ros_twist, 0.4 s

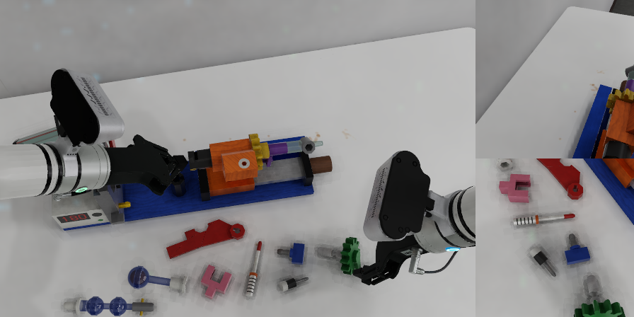R 304 -161 66, 16 29 -94, 89 -46 1, 61. L 457 87 110, 27 -68 -68, -91 -41 4, 0. Camera 110 55 785, 45 -7 -89, -15 -99 0

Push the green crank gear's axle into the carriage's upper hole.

right_twist: {linear: {x: 0.014, y: 0.022, z: -0.046}, angular: {x: -0.01, y: 0.00, z: 0.00}}
right_gripper: {position: 0.062}
left_twist: {linear: {x: 0.000, y: 0.000, z: 0.000}, angular: {x: 0.00, y: 0.00, z: 0.00}}
left_gripper: {position: 0.000}
